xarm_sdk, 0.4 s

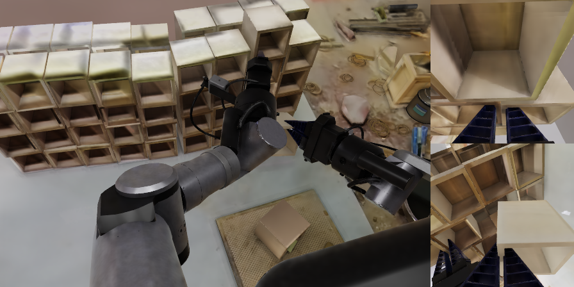R 487 -165 182, 90 30 -31, -39 27 -88, 7. L 613 -114 311, 93 -36 0, 0 0 100, 14. Camera 51 188 806, 55 -20 -81, -29 -96 4
right.set_servo_cartesian([487.1, -164.6, 181.9, -109.3, 21.3, -79.1])
right.set_gripper_position(57)
left.set_servo_cartesian([612.5, -113.8, 310.6, 90.0, -0.1, 68.7])
left.set_gripper_position(118)

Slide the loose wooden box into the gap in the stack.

right.set_servo_cartesian([494.3, -154.0, 179.5, -101.4, 12.9, -70.4])
right.set_gripper_position(0)
left.set_servo_cartesian([612.6, -114.0, 310.6, 89.9, 0.0, 68.8])
left.set_gripper_position(0)
